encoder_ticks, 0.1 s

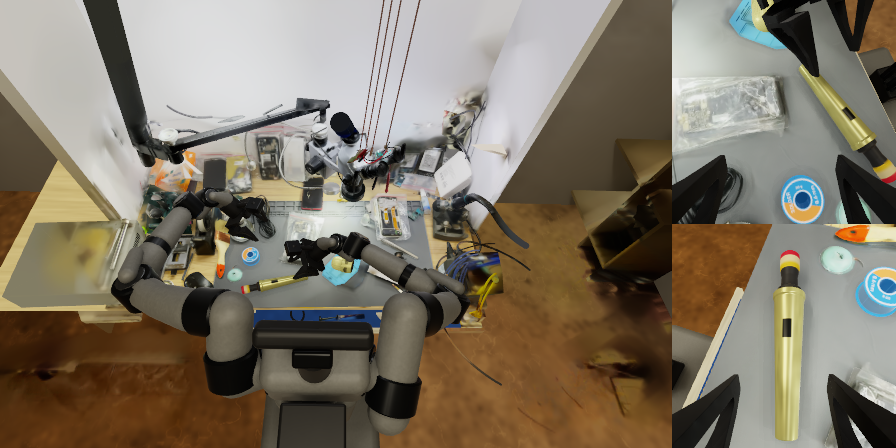R joints -32 34 -54 -109 4 22 -59, 363 93 98, -23 69 -69, 95 32 0, 59. L joints -45 57 -44 -83 20 -13 -83, 457 203 172, -18 -64 -75, -96 27 0, 73. Camera -172 -24 1172, 55 -1 -84, 3 -100 3
1686,2432,1429,807,2099,2298,1374,59,1531,2692,1548,1102,2278,1901,1103,73

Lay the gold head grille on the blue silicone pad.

done
